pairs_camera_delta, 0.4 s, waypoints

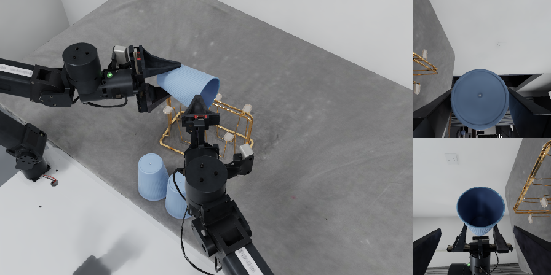R -17 -37 751, -7 -81 58, -2 58 82, 98. L -63 -121 816, 98 -14 14, 4 -56 -83, 64. Camera 896, 1 -58 -82

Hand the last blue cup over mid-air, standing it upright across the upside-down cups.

R: position x=-7 y=-59 z=+48 rotation rx=-0.3 ry=-0.2 rz=+0.0 grip=+1 | L: position x=+0 y=-1 z=-2 rotation rx=+0.0 ry=+0.2 rz=-0.2 grip=-40
